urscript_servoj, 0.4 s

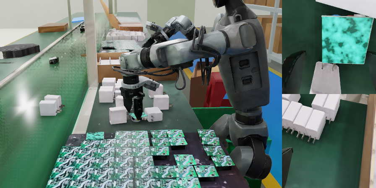R joints -30 -45 -29 -22 -10 77 80, 306 -262 154, 71 35 -61, 41 -91 -4, 82. L joints -90 49 -87 24 1 -19 -73, 308 114 29, -5 -4 -100, -57 82 0, 60. Camera 181 985 404, 11 -94 -33, -99 -12 0
servoj([-0.5151, -0.7817, -0.5113, -0.3918, -0.1699, 1.3471, 1.3883]) # right
rq_move(0) # right
servoj([-1.5680, 0.8502, -1.5120, 0.4167, 0.0180, -0.3361, -1.2712]) # left
rq_move(68) # left

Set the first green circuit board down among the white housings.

servoj([-1.5553, 0.8400, -1.5248, 0.4408, 0.0286, -0.3601, -1.2577]) # left
rq_move(152) # left
